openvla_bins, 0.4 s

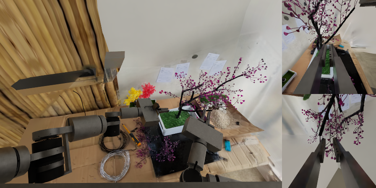R 299 86 612, 45 -66 59, -87 -49 12, 15. L 136 87 722, 93 -2 37, 27 70 -66, 6. Base. Camera 911, -1 -68 -73

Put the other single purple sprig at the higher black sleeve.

125 132 124 128 128 128 42 128 128 128 128 128 128 19 128 128 128
